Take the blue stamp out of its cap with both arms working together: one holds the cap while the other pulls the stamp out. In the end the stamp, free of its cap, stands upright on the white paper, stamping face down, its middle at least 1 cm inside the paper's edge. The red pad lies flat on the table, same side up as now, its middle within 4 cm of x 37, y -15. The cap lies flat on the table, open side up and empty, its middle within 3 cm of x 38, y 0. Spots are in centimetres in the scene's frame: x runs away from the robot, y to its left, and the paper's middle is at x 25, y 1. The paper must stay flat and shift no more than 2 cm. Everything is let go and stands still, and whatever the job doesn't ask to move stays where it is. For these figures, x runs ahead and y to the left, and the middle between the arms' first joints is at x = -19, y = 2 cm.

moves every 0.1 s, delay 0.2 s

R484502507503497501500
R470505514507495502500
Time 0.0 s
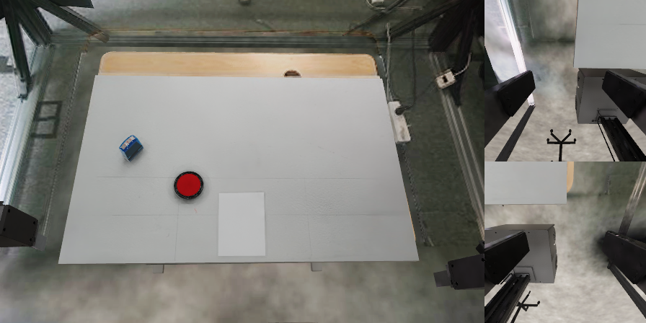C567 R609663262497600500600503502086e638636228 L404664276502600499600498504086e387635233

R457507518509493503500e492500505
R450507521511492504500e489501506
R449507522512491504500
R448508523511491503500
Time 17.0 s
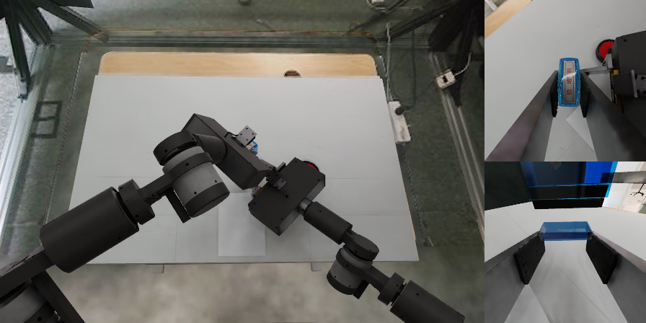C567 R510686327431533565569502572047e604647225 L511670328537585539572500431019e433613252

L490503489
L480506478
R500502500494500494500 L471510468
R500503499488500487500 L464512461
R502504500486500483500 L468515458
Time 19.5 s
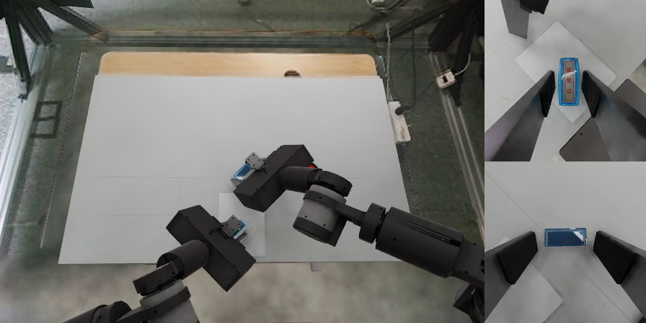C567 R510693325459583538569501572070e592610255 L505688289537584539572501431041e424648224

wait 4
R504487497 L497489498
R508474493 L495477495
R510464492 L494470493
R513459491e528499501 L493465492
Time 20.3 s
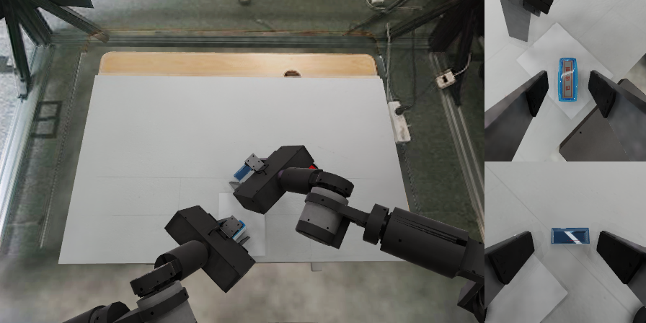C567 R510690323459583538569501573074e595609256 L504685288537584539572500431050e424648224

R512459491e523503499 L492462492
R511462491 L491461491
R507474493 L492466492
R505485497 L493471493
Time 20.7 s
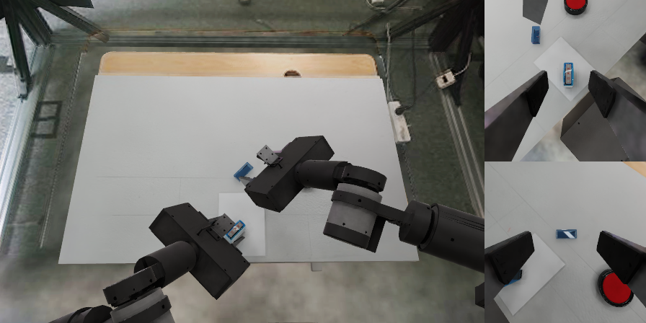C567 R515674320459583538568501573074e605607257 L501672285537584539572500431050e425646227

R502493499e499513496 L495480495
Re496517495 L498489498
L499495499
hold
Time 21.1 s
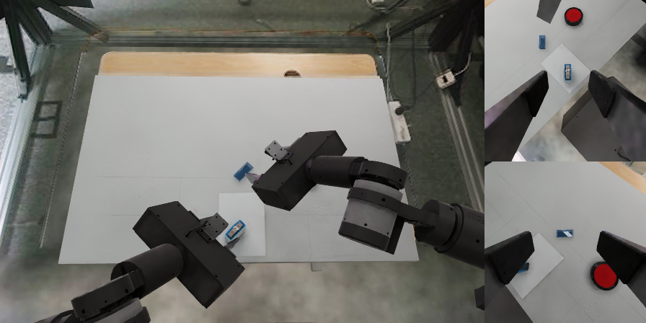C567 R518666318459583538569501572074e608608256 L498659282537584539572500431050e428643230

hold
hold
hold
hold
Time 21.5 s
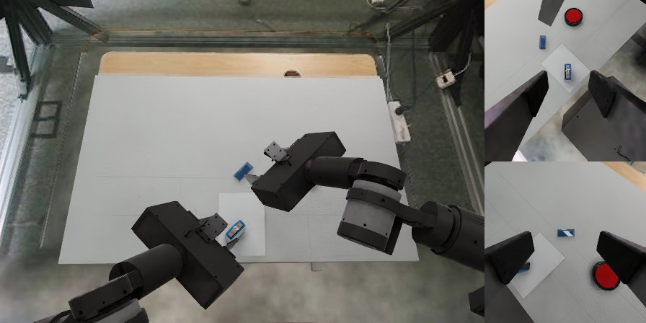C567 R517666318459583538569501572074e608610256 L498659282537584539572500431050e428642231

hold
hold
hold
hold
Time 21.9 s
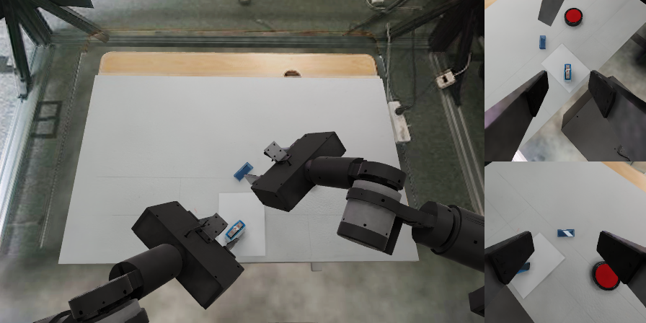C567 R517666318459583538569501572074e608610256 L498659282537584539572500431050e428642231

hold
hold
hold
hold
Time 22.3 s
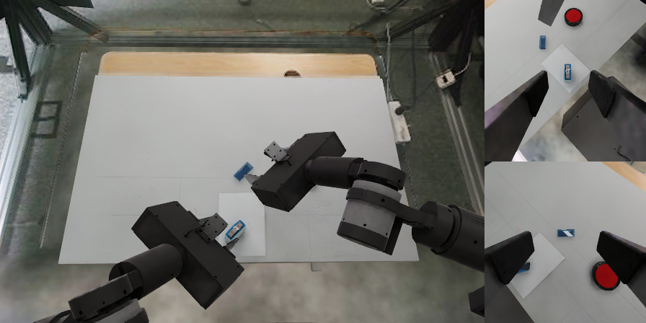C567 R517666318459583538569501572074e608610256 L498659282537584539572500431050e428642231

done
